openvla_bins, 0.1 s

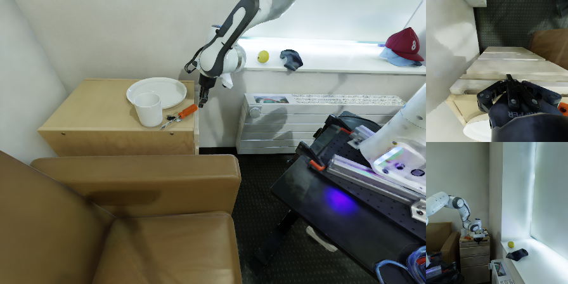R -58 -178 895, -24 68 69, 7 72 -69, 0. Camera 511, 5 -69 -72

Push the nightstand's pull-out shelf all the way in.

128 128 128 128 128 128 0
